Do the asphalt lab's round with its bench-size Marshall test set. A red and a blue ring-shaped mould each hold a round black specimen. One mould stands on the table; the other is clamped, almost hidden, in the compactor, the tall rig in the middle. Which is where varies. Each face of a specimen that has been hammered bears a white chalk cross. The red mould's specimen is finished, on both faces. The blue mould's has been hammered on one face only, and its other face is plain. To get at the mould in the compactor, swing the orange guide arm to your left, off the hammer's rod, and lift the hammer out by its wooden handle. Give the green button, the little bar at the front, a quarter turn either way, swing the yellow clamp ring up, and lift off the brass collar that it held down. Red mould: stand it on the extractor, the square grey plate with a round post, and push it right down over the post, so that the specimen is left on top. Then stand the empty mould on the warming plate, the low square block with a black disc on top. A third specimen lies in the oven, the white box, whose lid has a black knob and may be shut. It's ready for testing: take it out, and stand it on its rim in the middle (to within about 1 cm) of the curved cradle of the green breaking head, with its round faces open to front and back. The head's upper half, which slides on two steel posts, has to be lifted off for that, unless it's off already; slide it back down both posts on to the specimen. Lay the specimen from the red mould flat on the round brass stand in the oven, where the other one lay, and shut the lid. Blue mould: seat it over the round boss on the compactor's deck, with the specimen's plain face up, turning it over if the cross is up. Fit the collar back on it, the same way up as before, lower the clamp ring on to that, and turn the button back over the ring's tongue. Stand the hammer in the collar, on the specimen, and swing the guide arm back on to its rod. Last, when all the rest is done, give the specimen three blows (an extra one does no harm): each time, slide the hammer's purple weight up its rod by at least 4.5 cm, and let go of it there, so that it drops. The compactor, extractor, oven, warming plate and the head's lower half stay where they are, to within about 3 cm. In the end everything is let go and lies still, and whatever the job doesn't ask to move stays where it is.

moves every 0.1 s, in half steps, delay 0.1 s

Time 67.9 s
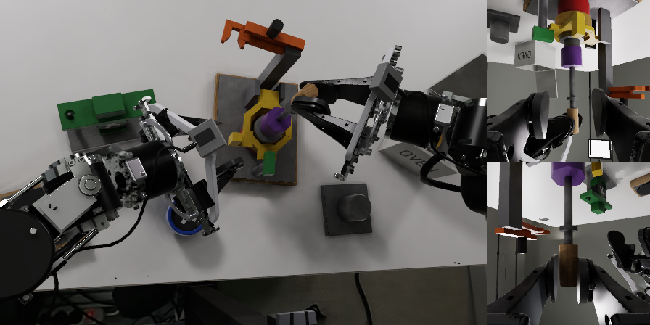C572 R546614295419544538457499410020e627609248 L529628281578546543452500588045e453590225

R502446510506500502490
R502454510506502502490
R500462510508502504490
R500470508508500506490
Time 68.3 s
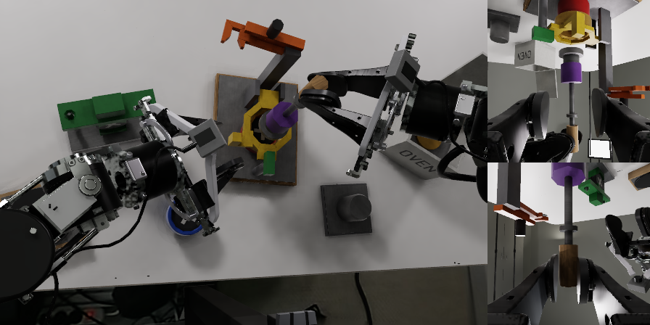C572 R546609295419545538457500410020e628606251 L529628281578546543452500588045e453590225

R500478508506500506490
R500478508504502506490
R500478508504502506490
R500478508506502506490
R500478508506502506490
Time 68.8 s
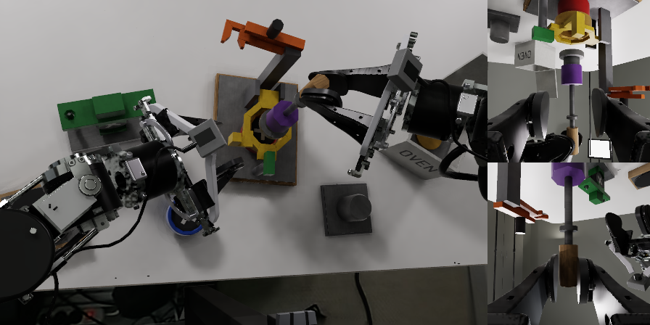C572 R546609295419545538457500410020e628606251 L529628281578546543452500588045e453590225

R500478508506502506490
R500478508506500506490
R500478508506502506490
R500478508506502506490
R500478508506502506490
R500478508506502506490
R521476527504502502490
R544476546502502496490
R576480580500506490490
R595482599499510486490
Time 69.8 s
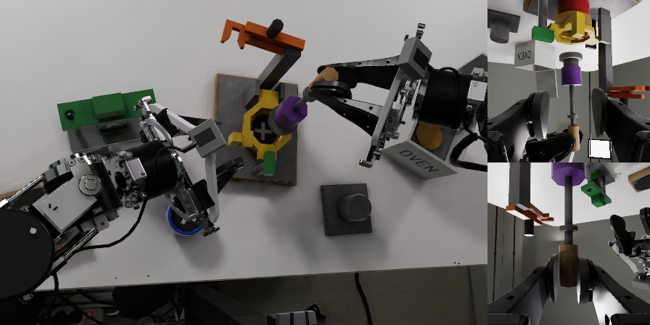C572 R553610301421549535459499409020e630602253 L529628281578546543452500588045e453590225

R603492609499518488490
R605500613500522490490
R591522609502528498490
R579538608506534504490
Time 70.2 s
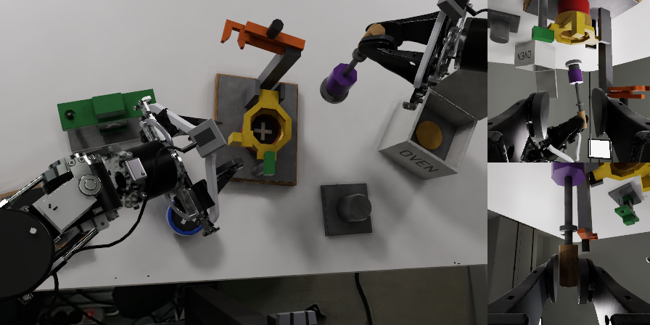C572 R573616321432559543447501415020e632598256 L529628281578546543452500588045e453590225

R543548594513540519490e486520495
R510554581519540531490e477538487
R482550543519524529490
R475550519515516521490
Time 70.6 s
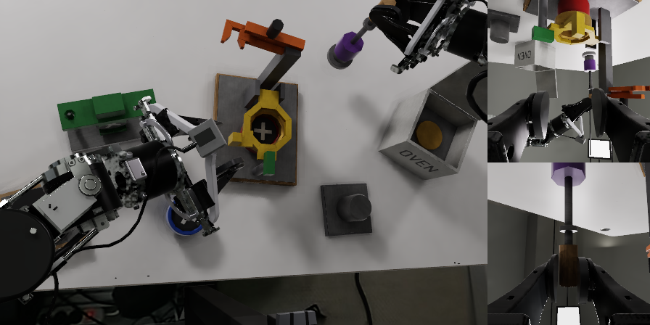C572 R580629336440547564428502431020e629602255 L529628281578546543452500588045e453590225

R480532509509508514490
R488516509505504512490
R499496514508502506490e506490508
R505484516508502504490e511482511
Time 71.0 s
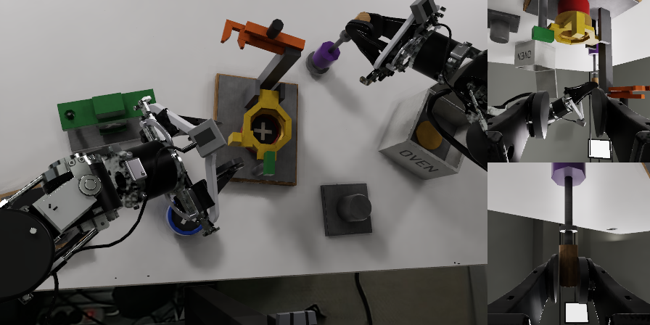C572 R577638335440544567426500433020e626606253 L529628281578546543452500588045e453590225

R504490508504500500490
R510506502500500494490
R508504502
R506498504
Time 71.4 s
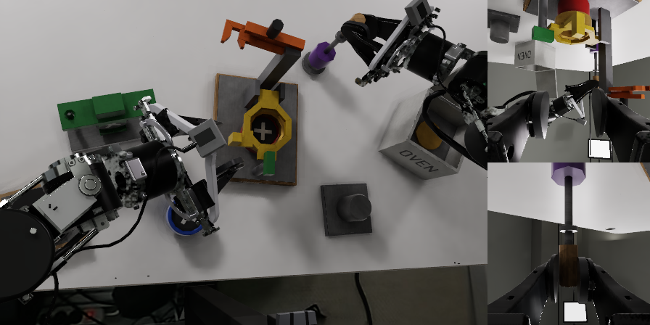C572 R576638335439543566427500432020e626605253 L529628281578546543452500588045e453590225

R508498504
R508498504
R508498504
R508498504
R508500504
R508498504
R506498502
R506498502
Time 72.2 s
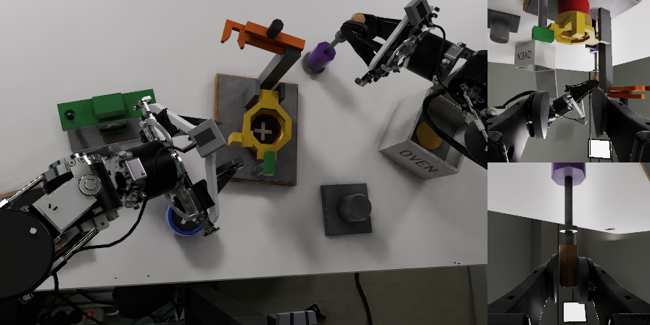C572 R576638335439543566427500432020e626605254 L529628281578546543452500588045e453590225

R508500502
R508500502
R506498502
R506500502500502498526
R508500502500502498526
R506500502500502500520
R504498502
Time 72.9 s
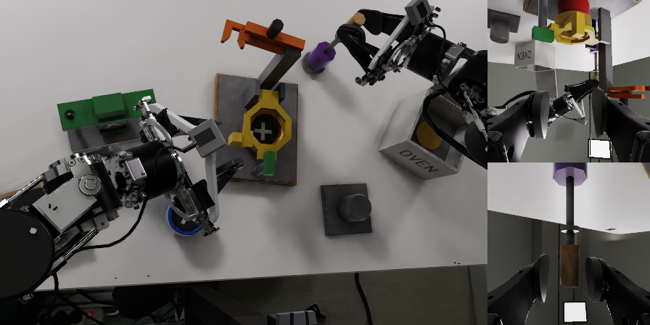C572 R577638335439543566427501432045e627605254 L529628281578546543452500588045e453590225

R504498502
hold
hold
R517480487 L512508497494488504487
R529464475502502502500 L524518493488476505487
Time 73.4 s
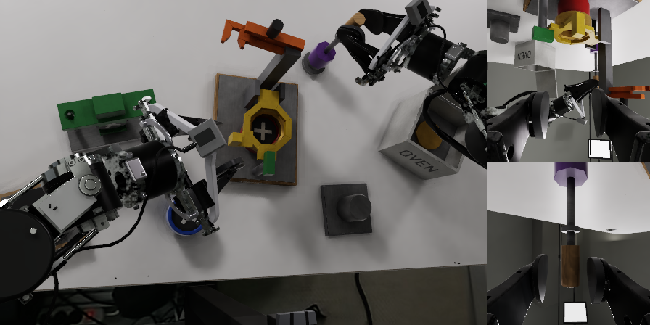C572 R577637335439544566427501432045e628605252 L528629283573549547447499585040e454592225

R531468471502500502500 L545522484482468505492
R525488471498500498500 L551532482480460507500
R515496477 L557532483478458507500
R511492485e522482491 L561532481478460505500
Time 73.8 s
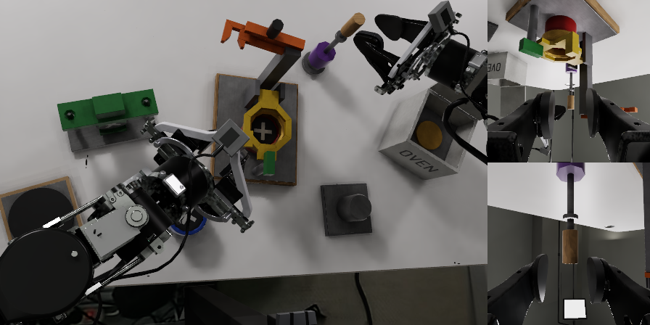C572 R581633330439543566427501432045e633603249 L533635282551562560423503564033e460600228

R510494492e518482497 L565526483480460503500
R506498496 L565526483480460505500
R500494500 L565524489482462505500e633612492
R498496500 L562524493482462501500e648606467
